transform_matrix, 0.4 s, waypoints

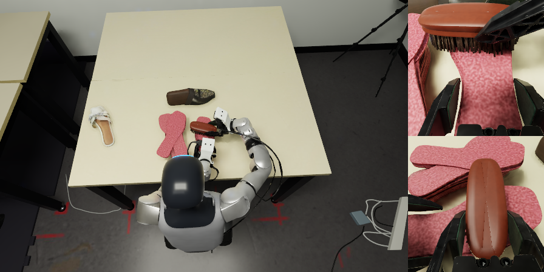R 368 -76 113, 24 84 -48, 96 -29 -2, 43. L 301 -62 83, 88 -8 -47, -16 -98 -12, 59. Camera -139 -43 1031, 46 -1 -89, -5 -100 -1
right matrix: 0.157 0.958 0.241 0.368 0.456 -0.287 0.843 -0.076 0.876 -0.023 -0.482 0.113; gripper: 0.043
left matrix: 0.452 -0.160 0.878 0.301 -0.184 -0.979 -0.084 -0.062 0.873 -0.124 -0.472 0.083; gripper: 0.059

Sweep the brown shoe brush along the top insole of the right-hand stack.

right matrix: 0.331 0.823 0.461 0.435 0.395 -0.565 0.724 -0.070 0.857 -0.058 -0.512 0.105; gripper: 0.000
left gripper: 0.045
